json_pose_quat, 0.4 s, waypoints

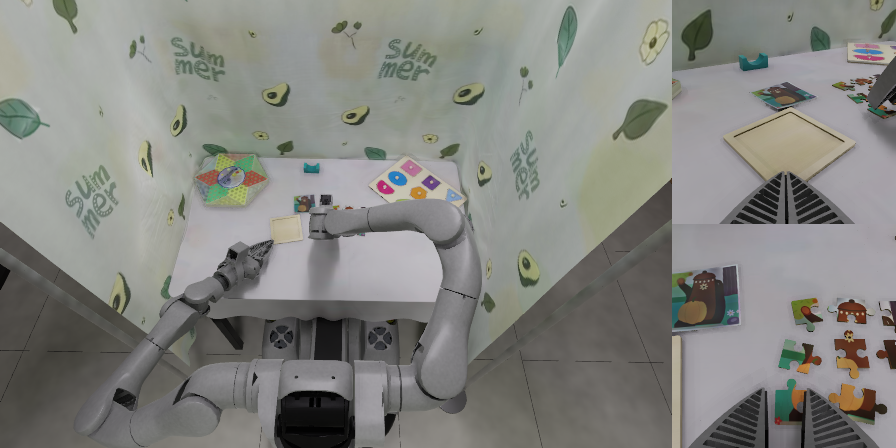R 578 7 30, 50 -1 -87, -3 -100 -1, 28. L 520 202 19, 78 -46 -42, -50 -86 0, 0. Camera -153 -44 1177, 55 2 -84, 2 -100 -1
{"right": {"position": [0.578, 0.007, 0.030], "rotation": [0.002, 0.966, -0.016, 0.259], "gripper": 0.028}, "left": {"position": [0.520, 0.202, 0.019], "rotation": [0.143, 0.812, -0.219, 0.521], "gripper": 0.000}}

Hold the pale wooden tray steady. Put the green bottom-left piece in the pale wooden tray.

{"right": {"position": [0.582, 0.004, 0.028], "rotation": [0.002, 0.966, -0.017, 0.259], "gripper": 0.033}, "left": {"rotation": [0.143, 0.813, -0.219, 0.520]}}
